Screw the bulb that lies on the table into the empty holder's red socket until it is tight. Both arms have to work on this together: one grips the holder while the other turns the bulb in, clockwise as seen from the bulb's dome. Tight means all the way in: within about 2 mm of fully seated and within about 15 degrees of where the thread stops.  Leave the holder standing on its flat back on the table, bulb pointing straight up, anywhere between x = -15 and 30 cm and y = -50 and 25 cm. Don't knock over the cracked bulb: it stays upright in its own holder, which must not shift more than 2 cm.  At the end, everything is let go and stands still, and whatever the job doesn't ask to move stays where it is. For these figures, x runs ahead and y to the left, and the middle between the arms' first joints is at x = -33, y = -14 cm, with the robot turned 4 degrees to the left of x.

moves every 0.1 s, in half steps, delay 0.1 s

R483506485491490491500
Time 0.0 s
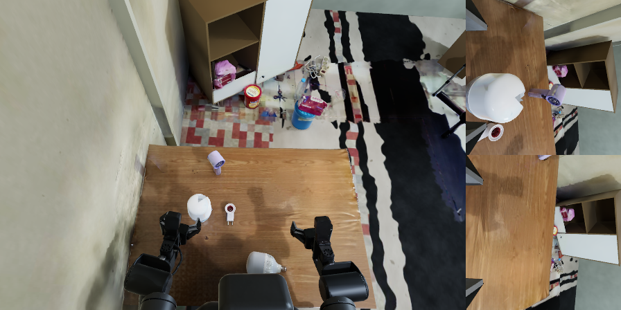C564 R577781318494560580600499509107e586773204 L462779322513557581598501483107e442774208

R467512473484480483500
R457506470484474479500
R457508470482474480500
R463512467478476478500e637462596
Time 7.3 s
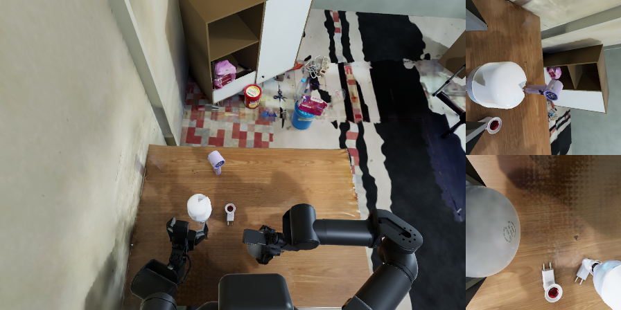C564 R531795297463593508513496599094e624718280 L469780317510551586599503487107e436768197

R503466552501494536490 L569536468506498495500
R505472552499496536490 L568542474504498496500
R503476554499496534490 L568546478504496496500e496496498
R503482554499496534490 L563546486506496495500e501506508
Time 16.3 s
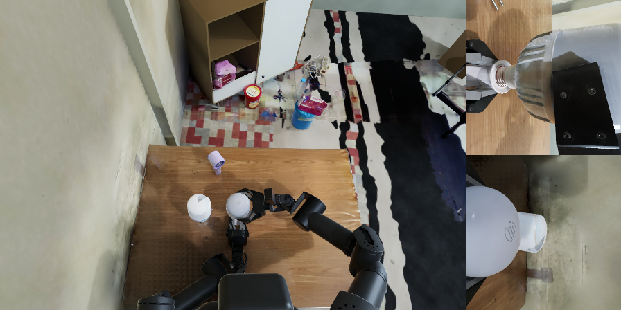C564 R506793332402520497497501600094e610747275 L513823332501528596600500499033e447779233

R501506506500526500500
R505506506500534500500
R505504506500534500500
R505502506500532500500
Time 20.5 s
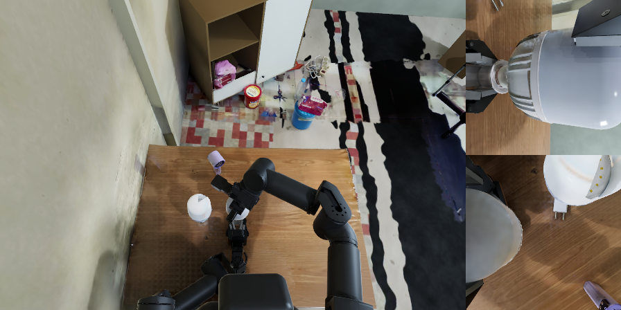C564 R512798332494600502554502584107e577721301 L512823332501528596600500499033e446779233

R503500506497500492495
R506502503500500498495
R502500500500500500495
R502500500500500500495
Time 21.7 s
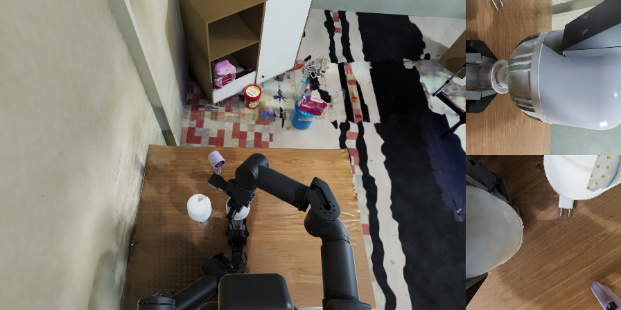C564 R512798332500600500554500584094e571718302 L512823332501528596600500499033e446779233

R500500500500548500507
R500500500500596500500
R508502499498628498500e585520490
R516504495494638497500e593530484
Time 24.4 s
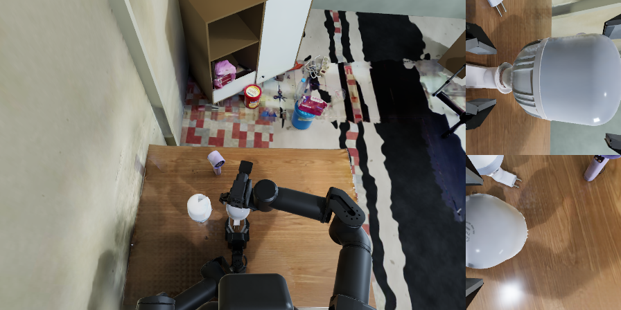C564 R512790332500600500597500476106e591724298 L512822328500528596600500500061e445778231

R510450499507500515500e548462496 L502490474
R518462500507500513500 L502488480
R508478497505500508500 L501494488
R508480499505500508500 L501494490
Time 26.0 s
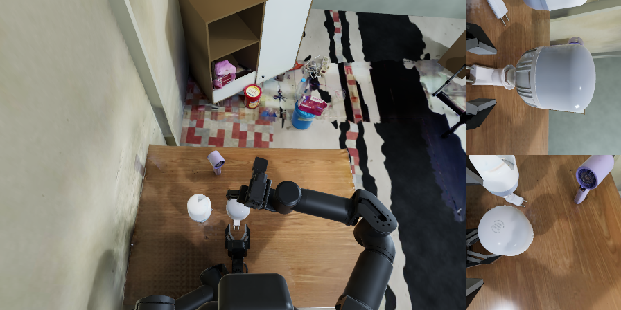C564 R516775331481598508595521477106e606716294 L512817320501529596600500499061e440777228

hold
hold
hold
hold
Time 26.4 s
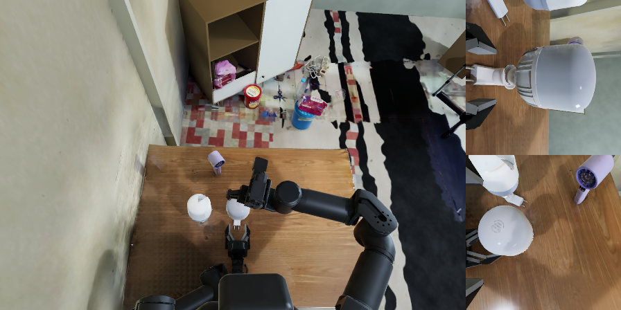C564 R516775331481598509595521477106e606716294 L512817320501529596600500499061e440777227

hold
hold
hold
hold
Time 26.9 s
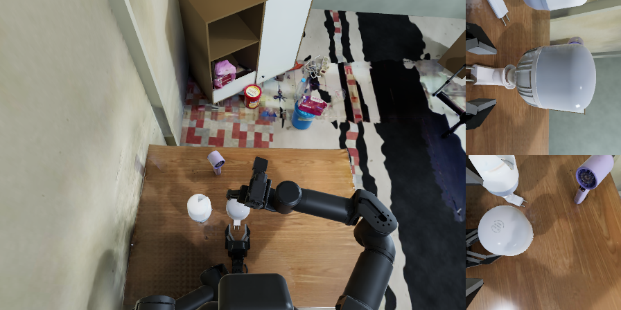C564 R516775331481598509595521477106e606716294 L512817320501529596600500499061e440777227

done
